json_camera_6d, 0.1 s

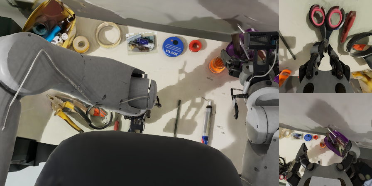R 273 -109 855, -2 -72 70, 100 -2 1, 121. L -18 74 1035, -1 31 95, -99 -10 2, 9. Camera 1047, 0 -16 -99
{"right": {"position": [0.273, -0.109, 0.855], "rotation": [-0.005, -0.695, -0.719, 1.000, -0.017, 0.010], "gripper": 0.121}, "left": {"position": [-0.018, 0.074, 1.035], "rotation": [-0.102, 0.946, -0.307, -0.995, -0.101, 0.020], "gripper": 0.009}}

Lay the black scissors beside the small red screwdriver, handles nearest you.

{"right": {"position": [0.273, -0.109, 0.855], "rotation": [-0.005, -0.695, -0.719, 1.000, -0.017, 0.010], "gripper": 0.121}, "left": {"position": [-0.017, 0.074, 1.035], "rotation": [-0.103, 0.946, -0.308, -0.995, -0.102, 0.019], "gripper": 0.022}}
